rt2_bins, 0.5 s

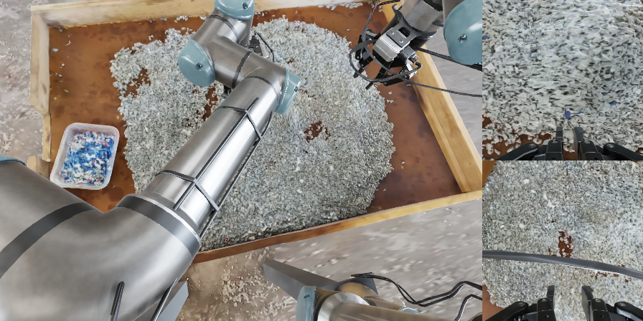R 548 -389 250, 0 0 -100, 87 48 0, 34. L 664 -85 75, 0 1 -100, -100 -1 0, 16. Camera 252 19 730, 28 -14 -95, -20 -98 9

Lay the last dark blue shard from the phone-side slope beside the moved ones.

0 128 128 128 128 128 128 155 127 125 119 128 128 130 210
